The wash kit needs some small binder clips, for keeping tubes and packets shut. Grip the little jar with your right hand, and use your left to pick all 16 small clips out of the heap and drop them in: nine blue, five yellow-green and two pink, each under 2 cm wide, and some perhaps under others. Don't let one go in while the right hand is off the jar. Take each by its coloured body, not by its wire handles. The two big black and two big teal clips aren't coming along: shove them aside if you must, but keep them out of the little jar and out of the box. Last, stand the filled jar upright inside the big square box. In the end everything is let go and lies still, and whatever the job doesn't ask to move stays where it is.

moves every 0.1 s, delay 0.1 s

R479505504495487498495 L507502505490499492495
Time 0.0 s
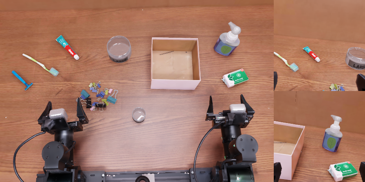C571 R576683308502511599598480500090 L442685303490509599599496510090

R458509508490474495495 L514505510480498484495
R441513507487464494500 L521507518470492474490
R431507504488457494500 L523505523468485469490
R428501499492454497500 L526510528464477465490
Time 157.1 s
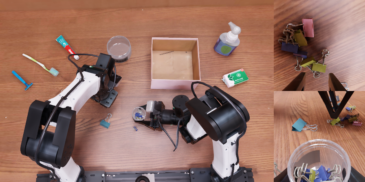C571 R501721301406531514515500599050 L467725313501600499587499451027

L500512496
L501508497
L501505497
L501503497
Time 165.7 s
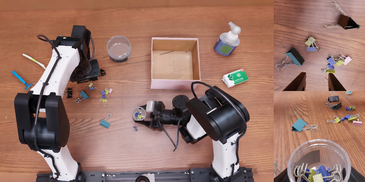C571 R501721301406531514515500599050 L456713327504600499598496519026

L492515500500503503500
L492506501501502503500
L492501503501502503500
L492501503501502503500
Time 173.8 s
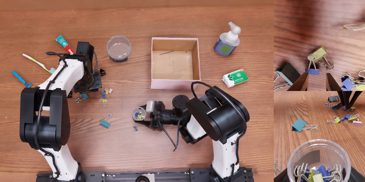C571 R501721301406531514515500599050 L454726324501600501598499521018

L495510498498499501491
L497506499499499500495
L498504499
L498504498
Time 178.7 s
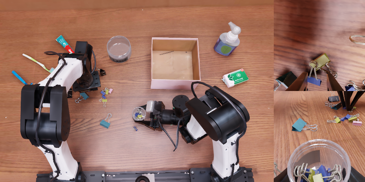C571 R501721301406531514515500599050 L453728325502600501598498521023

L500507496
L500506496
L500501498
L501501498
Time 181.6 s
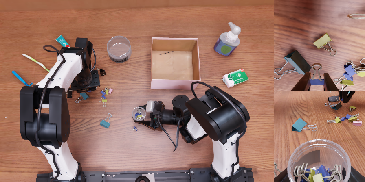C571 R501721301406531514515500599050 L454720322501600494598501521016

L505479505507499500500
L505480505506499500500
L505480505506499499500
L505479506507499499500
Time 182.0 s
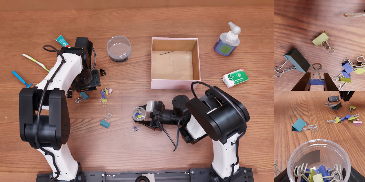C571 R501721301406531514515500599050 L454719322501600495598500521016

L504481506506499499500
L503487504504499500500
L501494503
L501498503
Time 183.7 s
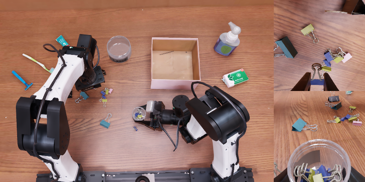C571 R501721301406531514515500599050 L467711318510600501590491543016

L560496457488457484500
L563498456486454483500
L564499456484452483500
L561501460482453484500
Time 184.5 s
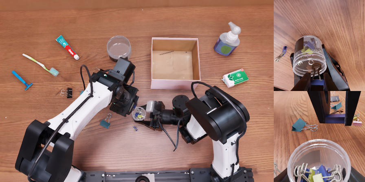C571 R501721301406531514515500599050 L506709299540592497532489594016

L508515487488484497500
L501513490492491499500
L499511491494496500500
L499510492495498500500
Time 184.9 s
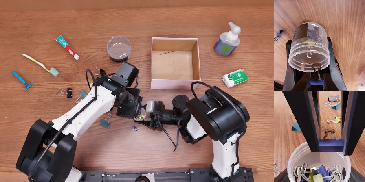C571 R501721301406531514515500599050 L507710299542591497522493597016

L499509492496499500500
L498509492496499500500
L498509492496500500500
L499508494497500500500
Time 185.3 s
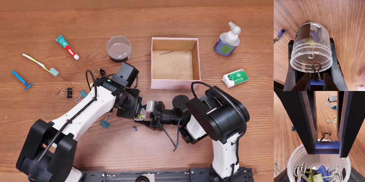C571 R501721301406531514515500599050 L507711297542590496521495598016

L500505497
L499504498
L499503498
L499503499
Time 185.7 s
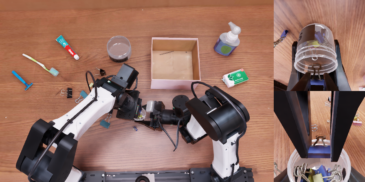C571 R501721301406531514515500599050 L507711297543590495521496598016

L500503500
L500502500
hold
hold
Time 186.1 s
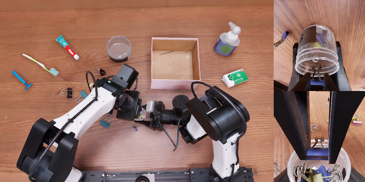C571 R501721301406531514515500599050 L507712297543590494521496598016

hold
L500500500500500500514
L500500500500500500512
L500500500500500500506
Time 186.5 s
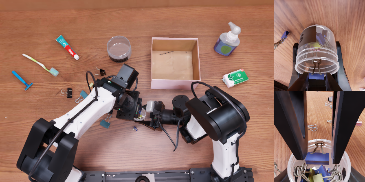C571 R501721301406531514515500599050 L507712297543590494521496598028

hold
hold
hold
L490497507502503503500
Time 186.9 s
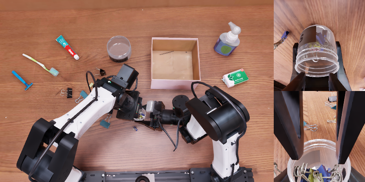C571 R501721301406531514515500599050 L507712296542590494521497598028

L480494513503505506500
L465488527506509510500
L454481542511512511500
L443480552514516513500
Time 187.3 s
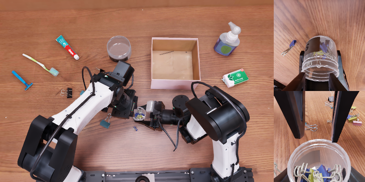C571 R501721301406531514515500599050 L499710300535593491525500597028

L436481554514519515500
L431485555513521517500
L428486554512523518500
L430490550510523518500
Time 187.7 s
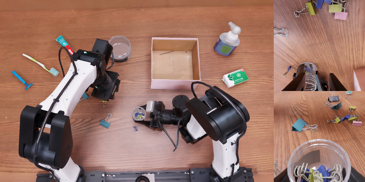C571 R501721301406531514515500599050 L475706318520598495539497592028

L432492546509522518500
L443495537507520516500
L452496530505518516500
L468512519504514512500
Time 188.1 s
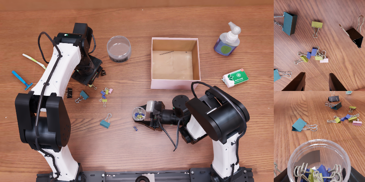C571 R501721301406531514515500599050 L461706328508600498552497585028

L480527511503510508500
L486530503501506505500
L489527496497503504500
L489514498498502504500
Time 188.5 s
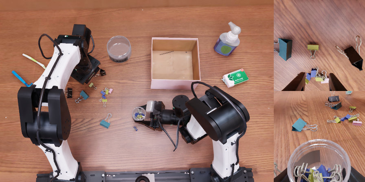C571 R501721301406531514515500599050 L458715330504600499558498581028

L490505500500502504500
L490501501501502504500
L490500501501502503500
L491499501500501503500
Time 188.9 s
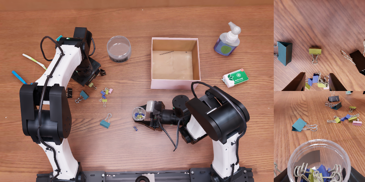C571 R501721301406531514515500599050 L458716330503600499558499581028

L491499501500501503500
L492499501
L494499501
L497499501
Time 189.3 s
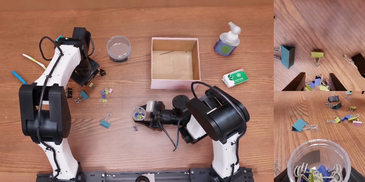C571 R501721301406531514515500599050 L455716330501600499559500581028

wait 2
L501499502
L501499502
L501499502
L500499502
L501499502
hold
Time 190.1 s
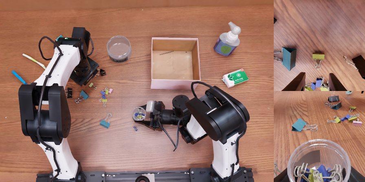C571 R501721301406531514515500599050 L455716330501600500559500580028

hold
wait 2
L500510499
L499521499500501500500
L499531496
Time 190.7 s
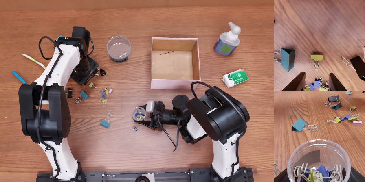C571 R501721301406531514515500599050 L455717332501600503559497580028

L499538489496501500500
L499532488496501500500
L499524489497501500500
L499515491
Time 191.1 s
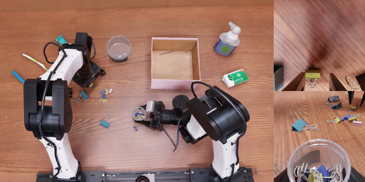C571 R501721301406531514515500599050 L455727332501600502560498580028

L499511491
L499509491
L499509491497501500500
L499509491497501500500
L499509491497501500500
L499509491
L499509491497500500500
L499508491497500500495
L499508491497500500495
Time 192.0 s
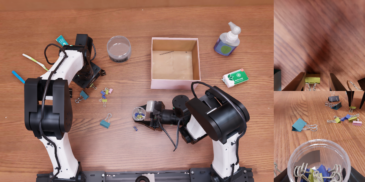C571 R501721301406531514515500599050 L455727332500600502560498580025

L499508491497500500490
L500508492497501500490
L501508492497501499491
L501508492497500499495
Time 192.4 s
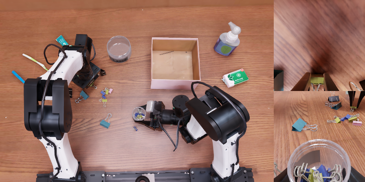C571 R501721301406531514515500599050 L454727332500600502560498580013

L501508492
L501508492497500499500
L501508492497500499500
L501508492497500499500
L502501498497500499500
L502494504497500499500
L503484506
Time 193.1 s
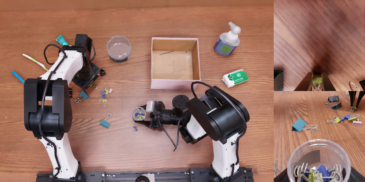C571 R501721301406531514515500599050 L454727331500600499560501580011

L503474506
L506467502
L509463498504500499500
L509465495505500499500
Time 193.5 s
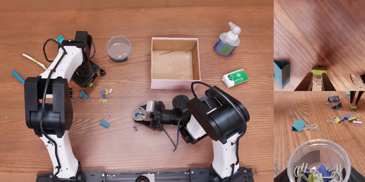C571 R501721301406531514515500599050 L454724329499600494560505580011

L510466496507500499500
L509473497506499499500
L507482496503499499500
L505486497
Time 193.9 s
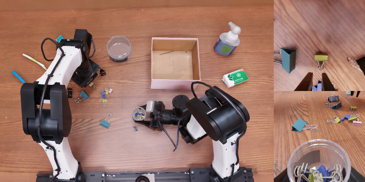C571 R501721301406531514515500599050 L455718329500600498561502579011

L505487498502499499500
L505487498503499499500
L505487498503499499500
L505487499503499499500
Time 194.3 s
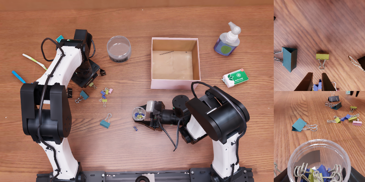C571 R501721301406531514515500599050 L456717328500600498561502579011

L504491500
L502496500
hold
hold
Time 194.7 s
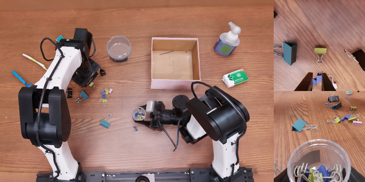C571 R501721301406531514515500599050 L457715328500600500560499580011

hold
L497501503500500500516
L495502507500500500516
L494507507500500500508
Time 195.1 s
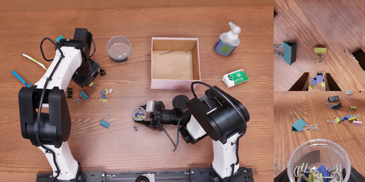C571 R501721301406531514515500599050 L457715328500600500560500580026

L494512509
L495523508
L495533506
L495539500496501500500
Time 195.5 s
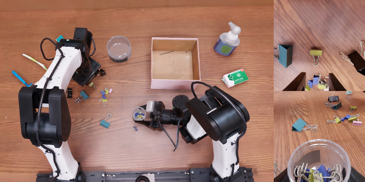C571 R501721301406531514515500599050 L457717331501600504560496580027

L494539496494501500500
L494533497496501500500
L494529498497501500500
L495524497496501501500
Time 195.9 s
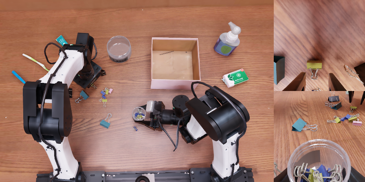C571 R501721301406531514515500599050 L457724331501600503560497580027

L495521497496501501500
L495517498497501500500
L495516498497501500500
L495515498497501501500
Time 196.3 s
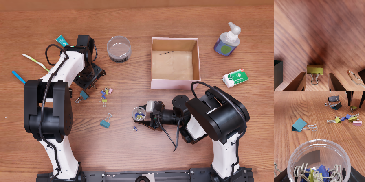C571 R501721301406531514515500599050 L457726330501600502560498580027

L495515499497501501500
L495512498497501500500
L496507499
L498503500
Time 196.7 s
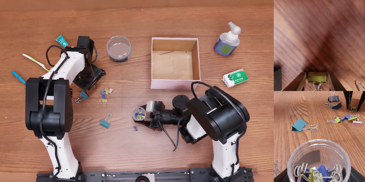C571 R501721301406531514515500599050 L456729330502600500560499580027

L498503500
L498503500
L498503500
L498502500
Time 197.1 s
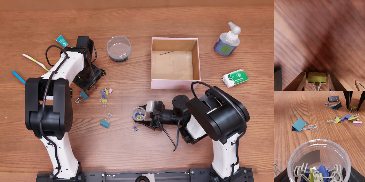C571 R501721301406531514515500599050 L456729330502600500561499579027

L498503500
L498503500
L498502500
L498502500
L498502500
L498502500500500501495
L498502500500500501495
L498502499499500501490
L499502499499500501490
L500502499499500501492
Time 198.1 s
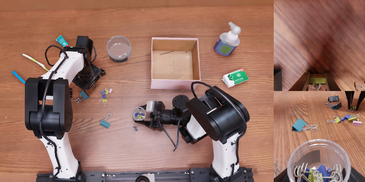C571 R501721301406531514515500599050 L456729330502600500561499580018

L500502499499500501493
L500502499499500501495
L500502499499500501495
L500495505499500501505
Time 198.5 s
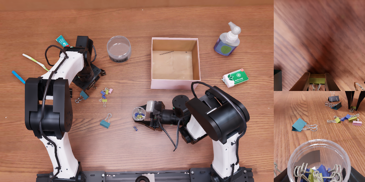C571 R501721301406531514515500599050 L456729330502600500561499580018

L501488511
L501478511
L502468510
L506461502504500500500
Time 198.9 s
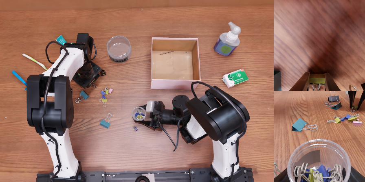C571 R501721301406531514515500599050 L455727331500600495561504580018

L509456499506500499500
L510458496506500499500
L511458497508500499500
L511467499508500499500
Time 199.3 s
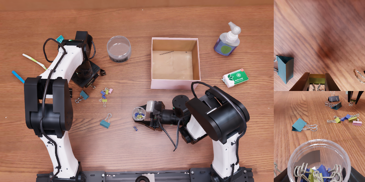C571 R501721301406531514515500599050 L455721329500600496561504579018

L510474498506500499500
L508478498505499499500
L508478499505499499500
L508478500505499499500
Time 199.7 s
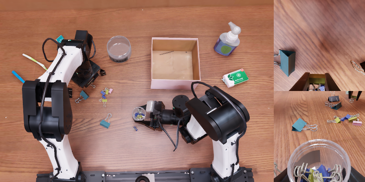C571 R501721301406531514515500599050 L455721328500600496561504579018

L508477501505500499500
L507480501505500499500
L505486501504500499500
L502493500
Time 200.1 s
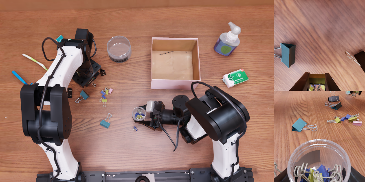C571 R501721301406531514515500599050 L457715329500600501560499580018

hold
L501501499
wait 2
L510498493499500496500
L519496487498499493500
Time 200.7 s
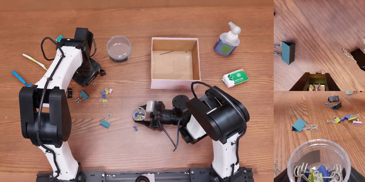C571 R501721301406531514515500599050 L458715328501600500560500580018

L533491477498498489500
L543488471499497487500
L552486464499497484500
L557487461498496483500
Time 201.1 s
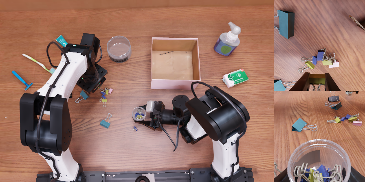C571 R501721301406531514515500599050 L469712318511599497560496580018

L561490460497495482500
L562492460497494481500
L560496462496493482500
L556497464495493483500
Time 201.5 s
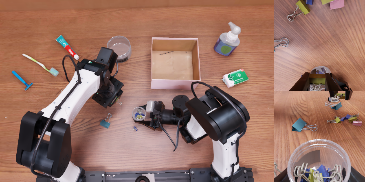C571 R501721301406531514515500599050 L489710304527596497558486580018

L547500474494493485500
L538503481494494486500
L523506490495495491500
L512508494496496494500
